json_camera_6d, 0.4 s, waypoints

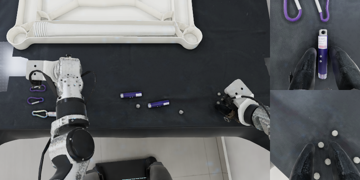R 253 40 723, -40 -20 90, 76 -62 20, 19. L -222 -44 734, -38 2 92, 4 -100 3, 21. Camera 719, 3 -26 -96
{"right": {"position": [0.253, 0.040, 0.723], "rotation": [-0.520, -0.756, -0.397, 0.757, -0.624, 0.197], "gripper": 0.019}, "left": {"position": [-0.222, -0.044, 0.734], "rotation": [-0.924, -0.048, -0.379, 0.038, -0.999, 0.034], "gripper": 0.021}}

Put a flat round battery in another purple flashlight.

{"right": {"position": [0.253, 0.039, 0.724], "rotation": [-0.520, -0.755, -0.400, 0.755, -0.625, 0.198], "gripper": 0.019}, "left": {"position": [-0.210, -0.052, 0.702], "rotation": [-0.923, -0.108, -0.369, 0.098, -0.994, 0.047], "gripper": 0.022}}
